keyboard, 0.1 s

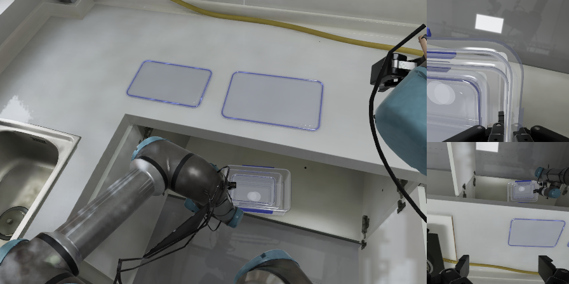R 270 395 348, 9 87 49, -98 0 19, 88. L -49 1405 686, 18 96 24, -98 15 11, 5. Camera 813, -6 83 56, 100 7 0

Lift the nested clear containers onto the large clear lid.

L> a8 r18 s12 e1 x5
